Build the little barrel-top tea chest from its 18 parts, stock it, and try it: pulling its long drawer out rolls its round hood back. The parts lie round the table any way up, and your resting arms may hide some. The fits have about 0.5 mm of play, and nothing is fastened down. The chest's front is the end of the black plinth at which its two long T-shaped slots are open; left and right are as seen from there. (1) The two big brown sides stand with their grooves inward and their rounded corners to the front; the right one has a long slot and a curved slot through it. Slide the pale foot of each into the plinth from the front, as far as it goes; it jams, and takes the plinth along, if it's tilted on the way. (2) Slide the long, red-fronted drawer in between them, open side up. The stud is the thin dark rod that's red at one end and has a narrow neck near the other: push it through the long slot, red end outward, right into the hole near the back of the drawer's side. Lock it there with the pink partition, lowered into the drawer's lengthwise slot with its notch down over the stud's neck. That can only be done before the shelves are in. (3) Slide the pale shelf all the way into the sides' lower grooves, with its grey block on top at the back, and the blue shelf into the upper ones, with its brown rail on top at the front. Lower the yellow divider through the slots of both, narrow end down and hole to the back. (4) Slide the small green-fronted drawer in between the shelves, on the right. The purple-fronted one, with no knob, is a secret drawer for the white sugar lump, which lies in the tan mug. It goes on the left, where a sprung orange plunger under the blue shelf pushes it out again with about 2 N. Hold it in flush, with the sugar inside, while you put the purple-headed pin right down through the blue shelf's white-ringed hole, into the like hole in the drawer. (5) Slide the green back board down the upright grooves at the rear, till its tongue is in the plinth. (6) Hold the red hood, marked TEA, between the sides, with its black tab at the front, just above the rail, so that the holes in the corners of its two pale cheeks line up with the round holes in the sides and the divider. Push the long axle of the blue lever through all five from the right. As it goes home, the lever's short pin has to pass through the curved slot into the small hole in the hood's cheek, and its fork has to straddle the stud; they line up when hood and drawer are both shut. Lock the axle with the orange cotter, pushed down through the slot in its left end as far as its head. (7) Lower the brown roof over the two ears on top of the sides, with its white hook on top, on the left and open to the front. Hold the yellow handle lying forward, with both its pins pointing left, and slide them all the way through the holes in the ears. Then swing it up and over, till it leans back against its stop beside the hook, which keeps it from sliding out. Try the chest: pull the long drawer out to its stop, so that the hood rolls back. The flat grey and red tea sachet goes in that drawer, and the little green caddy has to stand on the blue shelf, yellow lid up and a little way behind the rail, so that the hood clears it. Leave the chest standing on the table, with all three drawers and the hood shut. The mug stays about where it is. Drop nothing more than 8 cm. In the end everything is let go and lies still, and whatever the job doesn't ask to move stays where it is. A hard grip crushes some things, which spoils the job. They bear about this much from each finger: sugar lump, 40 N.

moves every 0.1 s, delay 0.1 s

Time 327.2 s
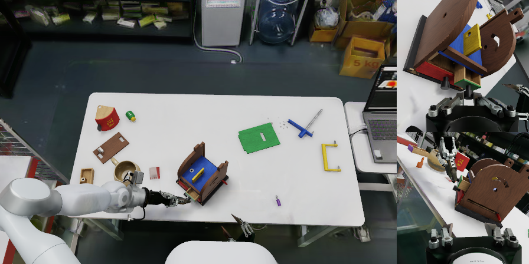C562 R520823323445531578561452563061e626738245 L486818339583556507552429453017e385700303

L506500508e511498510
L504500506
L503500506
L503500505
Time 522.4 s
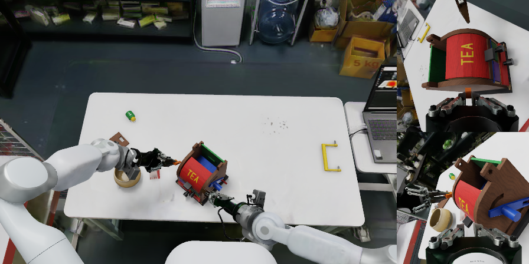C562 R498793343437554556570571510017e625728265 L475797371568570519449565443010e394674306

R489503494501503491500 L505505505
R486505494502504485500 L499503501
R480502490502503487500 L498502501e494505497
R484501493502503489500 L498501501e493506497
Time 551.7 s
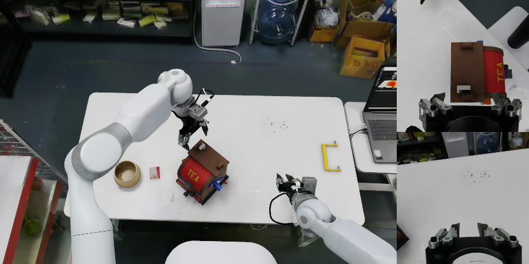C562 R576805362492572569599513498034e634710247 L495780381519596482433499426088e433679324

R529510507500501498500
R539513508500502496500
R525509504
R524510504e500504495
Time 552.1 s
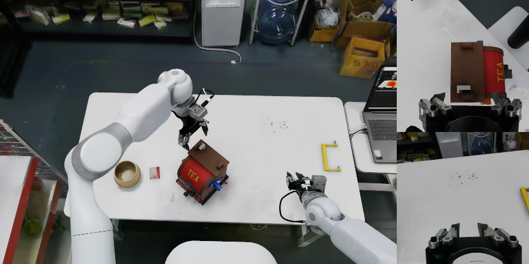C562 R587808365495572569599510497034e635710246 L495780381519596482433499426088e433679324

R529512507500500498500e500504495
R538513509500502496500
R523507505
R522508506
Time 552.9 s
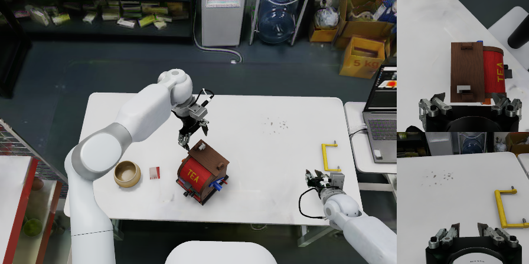C562 R608816370500571570600504496034e634712246 L495780381519596482433499426088e433679324

R527513507500500498500
R533514507500501497500
R523510504
R517509503500501498500
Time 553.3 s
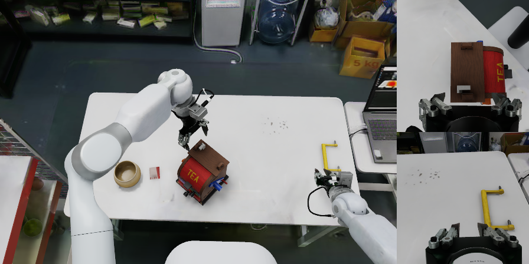C562 R618820373502571570600502495034e634714248 L495780381519596482433499426088e433679324

R517509504
R516509503
R514507502
R511505501500500499500
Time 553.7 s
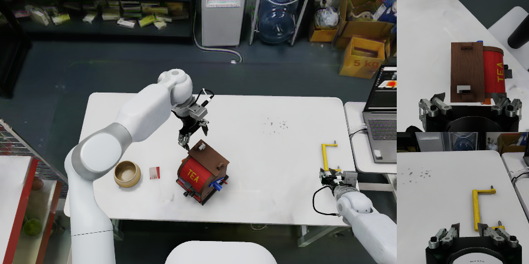C562 R624823374503571570600501495034e633715249 L495780381519596482433499426088e433679324

R509505501
R507505501e499507499
R507505501500500499500e499507498
R507503501
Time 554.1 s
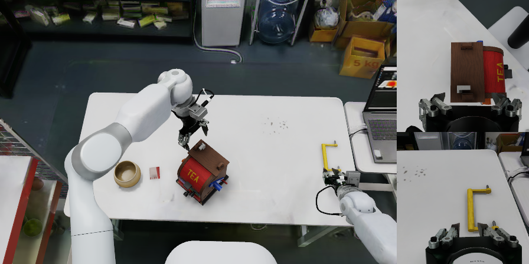C562 R627824375504571570600499495034e633716249 L495780381519596482433499426088e433679324

R507503501
R504501501
hold
hold
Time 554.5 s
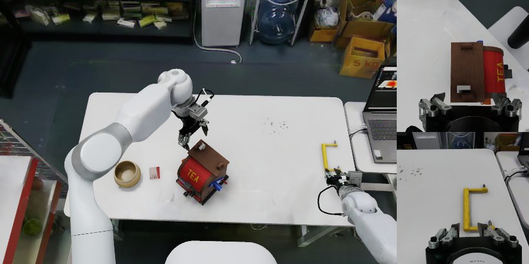C562 R629825375505571570600499495034e633718249 L495780381519596482433499426088e433679324

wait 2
R500508508500500499500
R499514514
R499514514
R502510511
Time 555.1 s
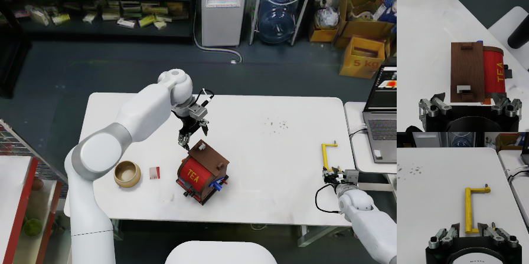C562 R628829379505571570600498495034e631721253 L495780381519596482433499426088e433679324

R503508509
R501506507500501500500
R501505505
R501503503
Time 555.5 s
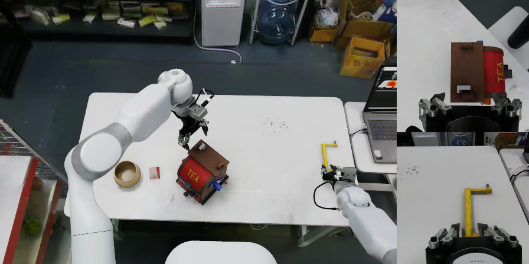C562 R629832382505571570600498494034e629724256 L495780381519596482433499426088e433679324

R501503503
R501504505
R500504505
R501503503
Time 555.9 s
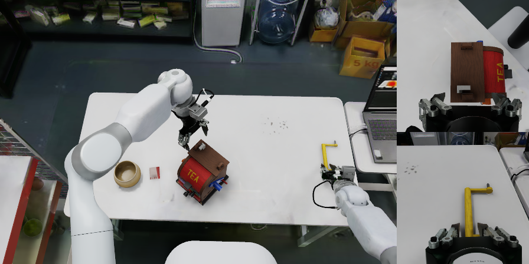C562 R629834383505571570600498494034e629726257 L495780381519596482433499426088e433679324

R501502502
R501502502
R500501502
hold
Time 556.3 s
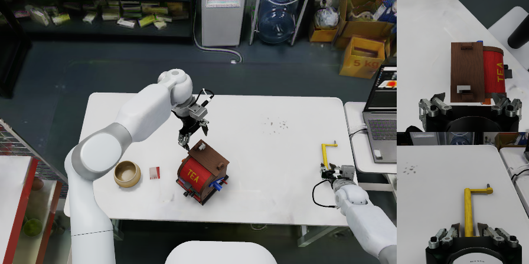C562 R629834384506571570600498494034e628727258 L495780381519596482433499426088e433679324

R500501499499500499466
R500501499499500499466
R500501500500500500477
R500500500500500500486
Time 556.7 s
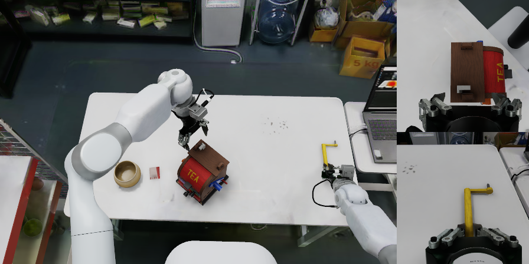C562 R629834384506571570600498494015e628727258 L495780381519596482433499426088e433679324

R500500500500500500486
R500500499500500500486
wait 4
R501488500
R501475500
R501466503
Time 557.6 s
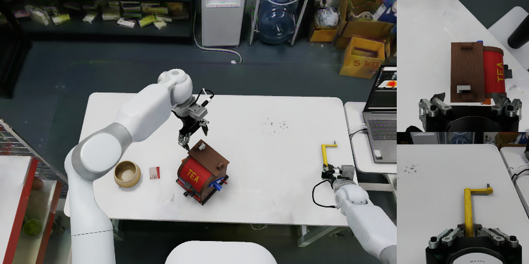C562 R629832383506572569600498494015e629725257 L495780381519596482433499426088e433679324

R499464505
R495463503
R493460502501499500490
R491459502
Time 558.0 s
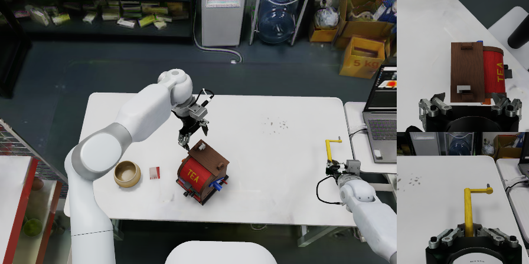C562 R628818383506572569600497494015e632718252 L495780381519596482433499426088e433679324

R486462500501497500490
R479466498501495501490
R477469497501495501490
R473474496501495500490
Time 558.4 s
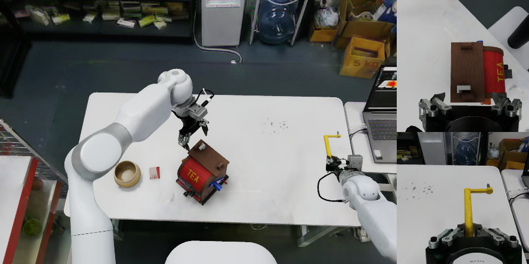C562 R623806382503572569600498499015e634712248 L495780381519596482433499426088e433679324

R469478494501494500490
R466480493501493501490
R467482493501493500490
R466484493501493500490
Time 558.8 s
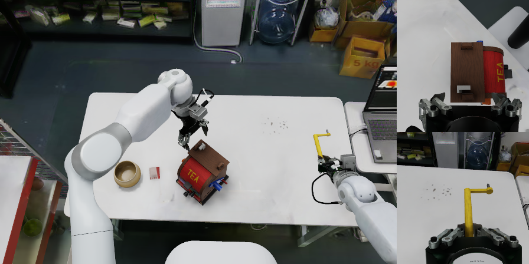C562 R610799378496572569600498507015e635709245 L495780381519596482433499426088e433679324

R465486492501493500490
R466486492501493500490
R466486492501493501490
R466485492501493500490
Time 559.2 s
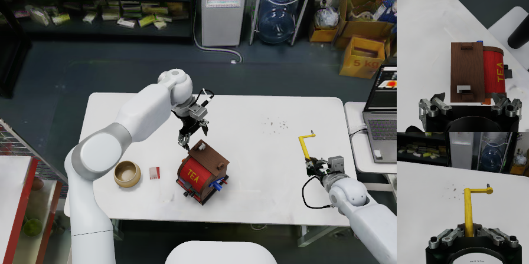C562 R594794374488572569598499518015e635707244 L495780381519596482433499426088e433679324

R466486492501493500490
R465486493501493500490
R467486492501493500490
R465485492501493501490
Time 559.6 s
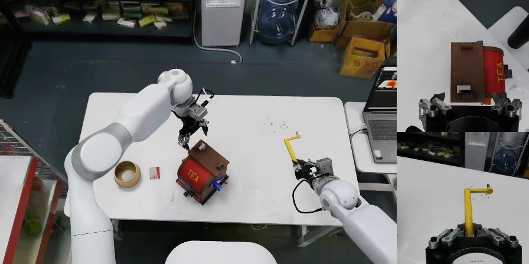C562 R581790370482572567596499528015e635707244 L495780381519596482433499426088e433679324

R465486492501493501490
R465486493501493500490
R464487492501493500490e499508504
R464486492501492500490
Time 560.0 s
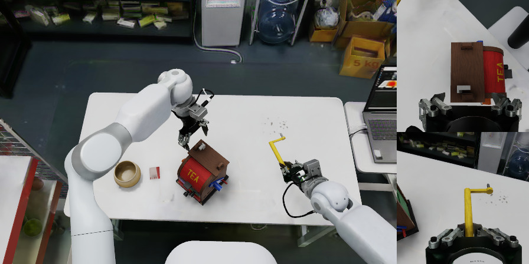C562 R569787367476572565593499536015e635707244 L495780381519596482433499426088e433678324

R465488491501492501490
R464487491501493501490 L497495495504498500500
R464487491501493500490 L494490490508496499500
R463486492501493501490 L490486486509496499500
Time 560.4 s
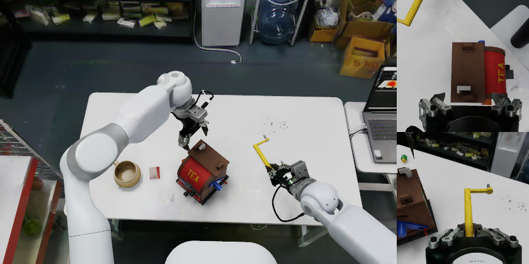C562 R553783362469572562589499546015e634710247 L494779380521597488435505424088e428674321

R465486492501493501490 L490488484509496500500
R465486492501493501490 L491488483509496500500
R464486492501493500490 L492488483509496500500
R464486492501493500490 L492488484509496499500
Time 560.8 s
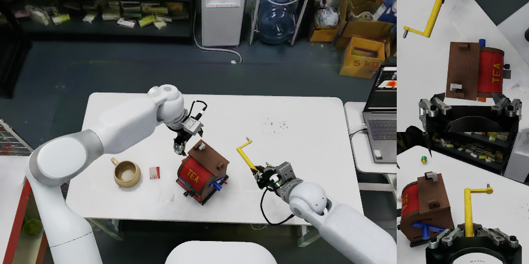C562 R539779358463572558584499555015e633713252 L490774375522597504442516420088e415664314

R464486491501493501490e495500519 L492488484509496499500
R465486491501493501490e495497520 L491488485509496500500
R465489491500492500490 L492488484510496500500
R464492490500492501490 L492488484510496499500
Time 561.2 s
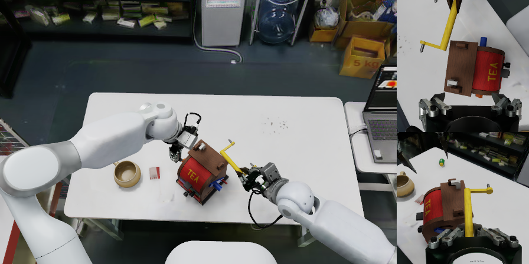C562 R525775354456572554578500563015e631714260 L487769371523595520448529420088e405659306

R465492491501493500490 L492489483509496499500
R465501489500493500490e490497526 L491489484509496500500
R465506490501493500490 L492488484510496500500
R471510491500494500490 L493489486509496499500
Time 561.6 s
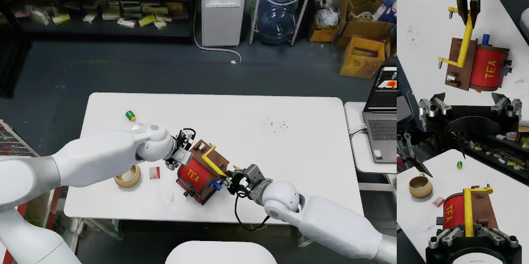C562 R510775350451572550571500570015e628714269 L483764366522591535454541421088e397656299

R483505496500496501490 L496494489505498499500
R493511499e497492509 L496496492504498500500
R496516500e497490509 L496495494505498500500e501488491
R497517499 L497495493504498500500e503485490
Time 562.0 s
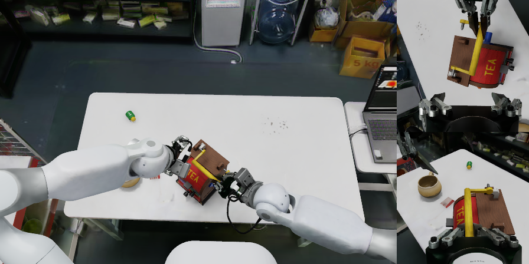C562 R505779349449571548569501573015e626714274 L482761362522588542458548423088e393655295

R498513500500499499490 L495495495503498501500
R498510501 L496496496503499500500
R497509500e498491507 L497497497
R497508500e498488508 L497498497502499500500e508484494
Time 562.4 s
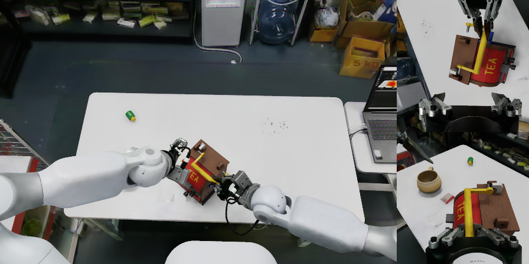C562 R505783349449571548568500573015e625714276 L481760361521586546459550424088e393651292

R499507501 L497497498503498500500e512480493
R499506501 L496498497503499502500
R498506501501499500490 L496498497
R499504501e499494504 L498499498
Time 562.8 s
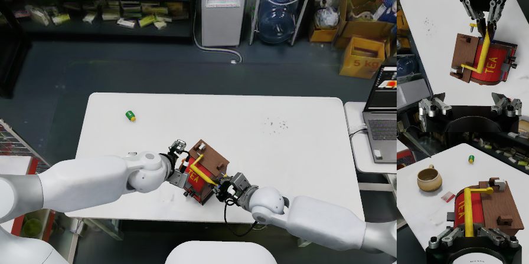C562 R504786349449571548568500573015e624711278 L480759360520585549460553425088e395647290

Re499493504 Le505492497
R500499502 Le505492497
R499499501
R499498501
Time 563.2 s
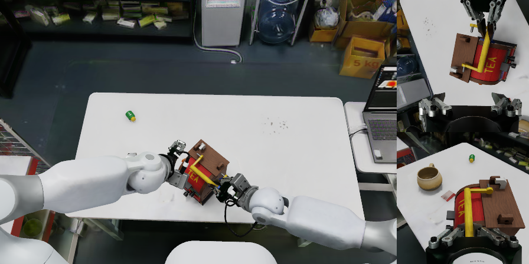C562 R504787348449572547568500574015e624710279 L480759360520585549460553425088e396645289

R499498501
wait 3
R501500504
R504501507
R504501506
R504501506
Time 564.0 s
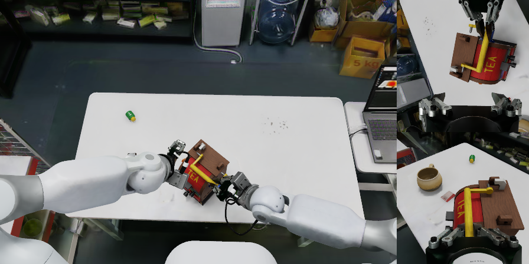C562 R504787350448571547567500574015e624709279 L480759360520585549460553425088e396645289

R505501506e500490503
R505501506e500488503
R505503505501500500490
R504503505
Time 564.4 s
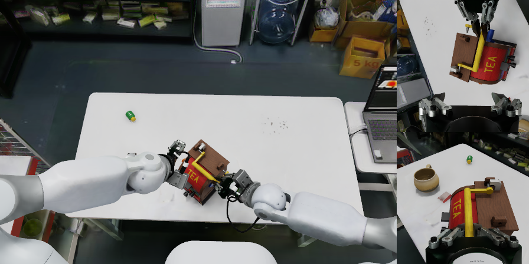C562 R505787352448571548567500574015e624707279 L480759360520585549460553425088e396645289

R506504505
R505503503
R503502501e500494502
R502501500e499494502
